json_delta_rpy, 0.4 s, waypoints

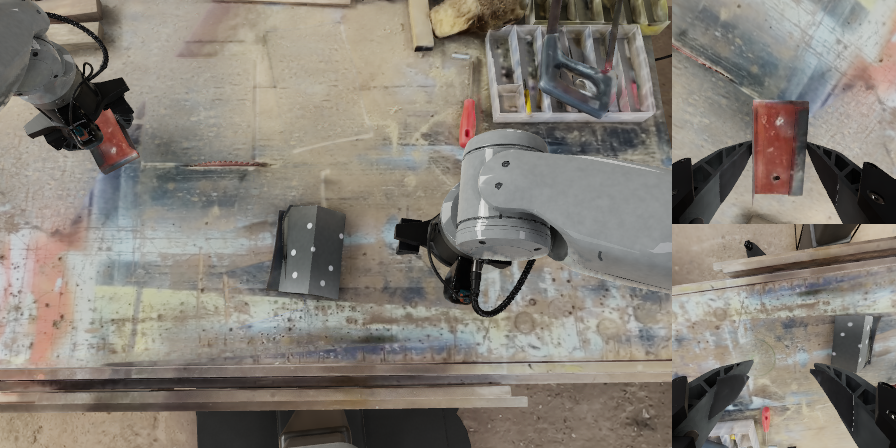R 278 -194 152, 0 0 -100, 22 98 0, 78. L 521 298 62, 0 0 -100, -44 90 0, 62. Camera 150 -29 839, 25 -3 -97, -8 -100 2

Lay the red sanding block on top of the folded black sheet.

{"right": {"rotation": {"roll": 0.0, "pitch": 0.1, "yaw": -0.1}, "grip": 1.00}, "left": {"position": {"x": -32.3, "y": -133.0, "z": -2.6}, "rotation": {"roll": -1.3, "pitch": -0.3, "yaw": -11.4}, "grip": 0.27}}
